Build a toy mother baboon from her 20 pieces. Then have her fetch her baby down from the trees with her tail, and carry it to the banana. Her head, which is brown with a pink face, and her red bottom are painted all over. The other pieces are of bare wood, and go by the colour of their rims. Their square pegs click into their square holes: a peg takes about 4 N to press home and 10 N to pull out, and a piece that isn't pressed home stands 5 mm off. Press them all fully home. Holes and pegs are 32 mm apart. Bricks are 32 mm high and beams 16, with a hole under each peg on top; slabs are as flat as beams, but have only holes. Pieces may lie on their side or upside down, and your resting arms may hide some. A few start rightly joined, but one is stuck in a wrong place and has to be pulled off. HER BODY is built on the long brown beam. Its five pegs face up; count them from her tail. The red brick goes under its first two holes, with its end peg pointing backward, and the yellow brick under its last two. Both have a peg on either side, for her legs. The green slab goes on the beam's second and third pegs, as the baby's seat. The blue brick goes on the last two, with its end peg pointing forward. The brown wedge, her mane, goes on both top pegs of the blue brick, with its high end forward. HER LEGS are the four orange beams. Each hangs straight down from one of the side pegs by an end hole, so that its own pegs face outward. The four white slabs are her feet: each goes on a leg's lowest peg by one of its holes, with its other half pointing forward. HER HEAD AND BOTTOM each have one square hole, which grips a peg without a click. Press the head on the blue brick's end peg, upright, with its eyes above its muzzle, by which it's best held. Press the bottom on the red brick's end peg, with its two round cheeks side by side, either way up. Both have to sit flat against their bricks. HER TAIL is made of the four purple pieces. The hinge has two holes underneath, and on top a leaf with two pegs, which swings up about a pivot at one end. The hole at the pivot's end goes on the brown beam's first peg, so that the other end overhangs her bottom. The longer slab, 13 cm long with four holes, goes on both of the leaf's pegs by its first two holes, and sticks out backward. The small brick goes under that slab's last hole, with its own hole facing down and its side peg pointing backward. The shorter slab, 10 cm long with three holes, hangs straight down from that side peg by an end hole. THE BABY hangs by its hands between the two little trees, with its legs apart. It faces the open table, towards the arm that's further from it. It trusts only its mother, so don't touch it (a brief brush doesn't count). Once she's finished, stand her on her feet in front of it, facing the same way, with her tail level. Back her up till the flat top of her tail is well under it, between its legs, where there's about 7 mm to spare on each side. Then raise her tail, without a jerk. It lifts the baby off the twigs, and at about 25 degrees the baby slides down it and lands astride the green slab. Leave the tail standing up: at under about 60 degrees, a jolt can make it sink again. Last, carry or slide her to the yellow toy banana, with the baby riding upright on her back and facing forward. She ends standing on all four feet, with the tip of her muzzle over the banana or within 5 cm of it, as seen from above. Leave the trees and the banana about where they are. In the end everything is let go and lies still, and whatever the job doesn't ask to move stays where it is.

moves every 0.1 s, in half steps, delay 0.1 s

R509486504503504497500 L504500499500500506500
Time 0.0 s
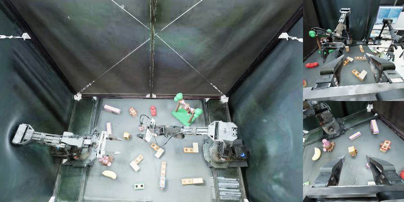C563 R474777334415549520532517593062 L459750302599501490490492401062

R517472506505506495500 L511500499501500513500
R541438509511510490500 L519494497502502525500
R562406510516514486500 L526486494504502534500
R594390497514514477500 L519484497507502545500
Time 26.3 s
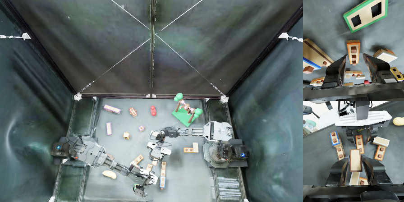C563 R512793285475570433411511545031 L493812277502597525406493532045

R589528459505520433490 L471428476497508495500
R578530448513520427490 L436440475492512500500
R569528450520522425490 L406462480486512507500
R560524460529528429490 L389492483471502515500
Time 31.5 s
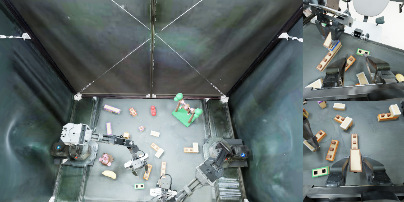C563 R518797264510569572599501485031 L488791266532555423408499461045

R499502498
R499504498
R501506498
R501506498
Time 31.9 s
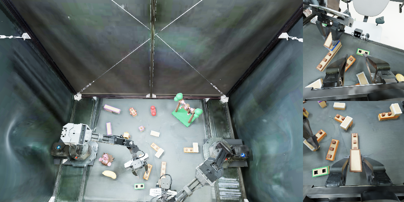C563 R517797264510569572599502485031 L488791266532555423408499461045

R501506498
R501506498
R502506499
R502504499
hold
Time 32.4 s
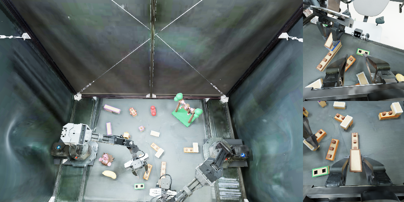C563 R517798264509569572599502485031 L488791266532555423408499461045

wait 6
R500502500
R500504500
R501512498
R501520498
R501522496499498498490
R501524496
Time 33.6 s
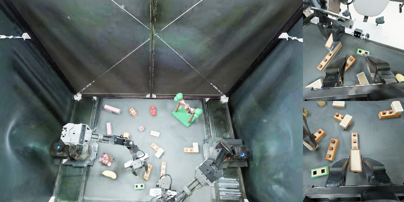C563 R517799264510569572599502485031 L488791266532555423408499461045

R501528496
R499528496
R501528496
R502530494
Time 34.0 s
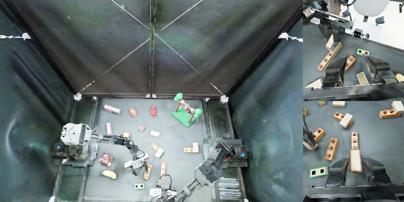C563 R517800264509569572599502485031 L488791266532555423408499461045

R501530496
R501530496
R501528496
R499530496
R501522498
R501514498
R500508500501500498490
R502508501
R502510501
R502510499
R502510499
R501510498
R501510498
R501510498
R501510498
R501510498
R501512496
R502516492498500499490
R502524492497498497490
R503532490
R503532490
R502532492
R503534488495498497490
R503536488495498497490
R501540488495498497490
R503538488495498497490
R503538490495498497490
R503538488495498497490
R503536488495498497490
R503530490
R502522492497498497490
R504514493499500498490
R503510495
R503512495
R503512495
R503512495
R503512495
R503512495
R503512495
R503512495
R503512495
R503512495498500499516 L505502514501496502506
R503512495499500498516 L510506525504492507506
R503510495499500498513 L524514558509482515500
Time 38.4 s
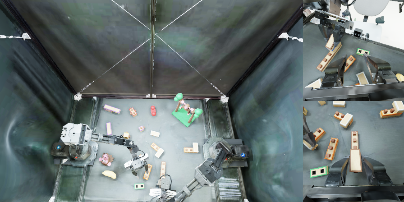C563 R517802264510569571599502485044 L488791268532557424409497459051

R503504497 L538518586513474520500
R500496494 L547524620519464523500
R498492491 L549526637521458524500
R497480481 L546524648521454522500
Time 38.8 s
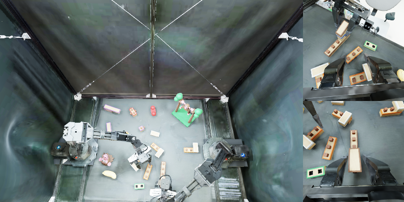C563 R518802263511569572599501485045 L495795284537568436419490442051

R495470472 L543520652522454520500
R492448473503498505500 L539514653523452516500
R493434478504498509500 L536508654521452514500
R491416504512498518500 L531504653520452511500
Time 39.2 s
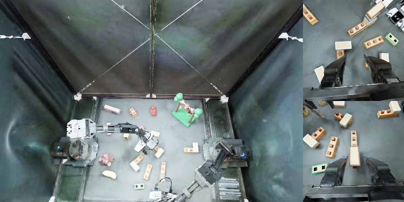C563 R517796260510568573599503485045 L502798309544579457441489420051

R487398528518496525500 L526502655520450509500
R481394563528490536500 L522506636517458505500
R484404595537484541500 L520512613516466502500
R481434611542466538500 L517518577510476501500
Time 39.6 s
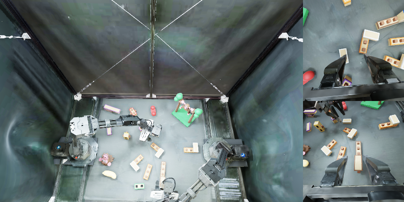C563 R515781269495555584597521492045 L506800332548585477465495407051

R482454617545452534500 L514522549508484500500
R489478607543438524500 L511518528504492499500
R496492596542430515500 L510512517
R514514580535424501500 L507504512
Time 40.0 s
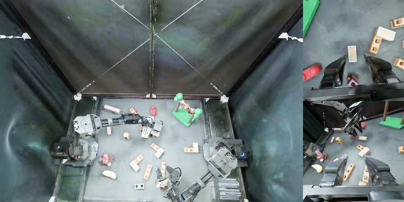C563 R513777287458528587589533532045 L507804337548586482470497405051

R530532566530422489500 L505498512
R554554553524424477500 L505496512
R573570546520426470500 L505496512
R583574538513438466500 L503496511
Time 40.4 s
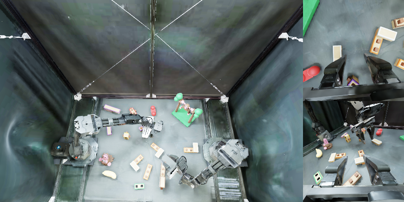C563 R523787297422524558562515577045 L508804337549585482470497405051

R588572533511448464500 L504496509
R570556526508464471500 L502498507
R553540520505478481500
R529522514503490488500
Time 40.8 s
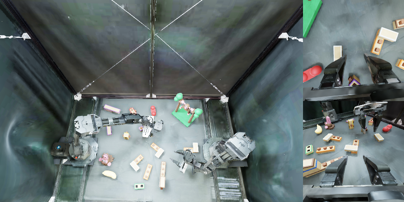C563 R534796300416534543547504588045 L508803338549585483471498404051

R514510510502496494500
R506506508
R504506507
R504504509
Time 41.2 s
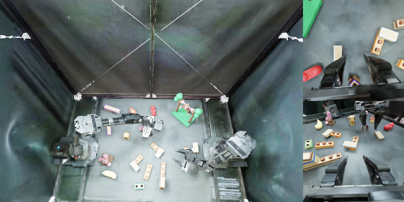C563 R535796300416535541544503590045 L508803338549585483471498404051

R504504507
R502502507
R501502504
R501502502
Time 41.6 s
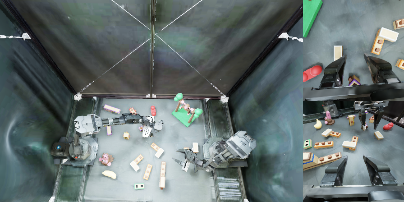C563 R535797301416535541545502589045 L508803338549585483471498404051

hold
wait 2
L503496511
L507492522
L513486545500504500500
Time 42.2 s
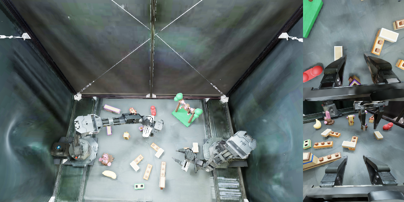C563 R535797301416535541545502589045 L509803339550585483471498404051

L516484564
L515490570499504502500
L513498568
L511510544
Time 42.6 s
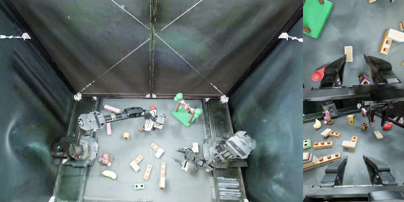C563 R535797301416536542545502589045 L512801351549585482470497405051

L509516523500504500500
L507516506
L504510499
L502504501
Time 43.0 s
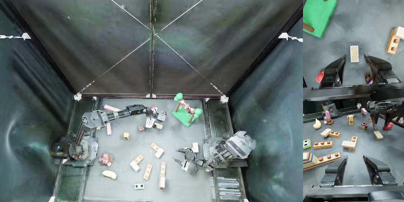C563 R535797301416536542545502589045 L513804353548586481469497405051

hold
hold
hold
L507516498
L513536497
